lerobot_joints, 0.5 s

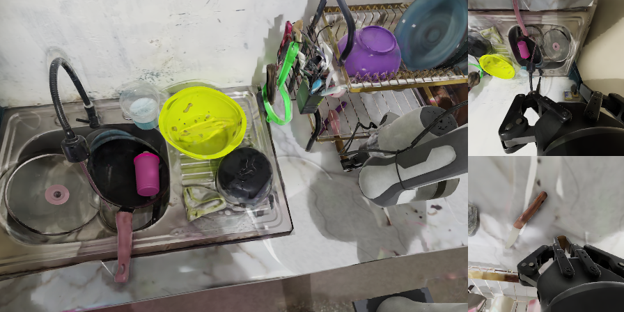R joints -4 12 1 -159 -2 183 -9, 420 -394 23, 18 1 -98, -13 99 -2, 21. L joints 1 -64 9 -161 2 127 5, 350 434 400, 49 -3 -87, 1 100 -3, 87. Camera 127 58 794, 43 -14 -89, -17 -98 7
{"right_j1.pos": -3.6, "right_j2.pos": 12.3, "right_j3.pos": 1.2, "right_j4.pos": -159.3, "right_j5.pos": -2.1, "right_j6.pos": 182.5, "right_j7.pos": -9.3, "right_grip.pos": 24, "left_j1.pos": 1.4, "left_j2.pos": -63.7, "left_j3.pos": 8.5, "left_j4.pos": -161.2, "left_j5.pos": 2.1, "left_j6.pos": 127.0, "left_j7.pos": 5.3, "left_grip.pos": 100}

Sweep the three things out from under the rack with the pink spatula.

{"right_j1.pos": -2.6, "right_j2.pos": 15.1, "right_j3.pos": 0.4, "right_j4.pos": -156.7, "right_j5.pos": -2.0, "right_j6.pos": 186.4, "right_j7.pos": -9.1, "right_grip.pos": 0, "left_j1.pos": 1.4, "left_j2.pos": -63.7, "left_j3.pos": 8.5, "left_j4.pos": -161.2, "left_j5.pos": 2.1, "left_j6.pos": 127.0, "left_j7.pos": 5.3, "left_grip.pos": 100}
